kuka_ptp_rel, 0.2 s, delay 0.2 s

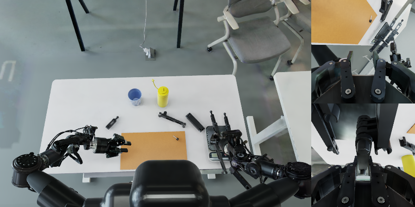R joints 53 -61 -14 107 -83 -11 -29, 368 -321 135, 67 10 -74, -14 99 0, 20. L joints -58 53 13 -86 10 -43 -4, 286 148 170, 7 -84 -53, 57 -40 72, 43. Camera 34 -2 1272, 41 1 -91, 0 -100 -1

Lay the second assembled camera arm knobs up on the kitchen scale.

R: PTP_REL {A1 -2.43, A2 3.28, A3 -0.17, A4 -4.33, A5 -0.40, A6 -2.21, A7 1.16}
R: GRIP(6.8)
L: GRIP(44.4)
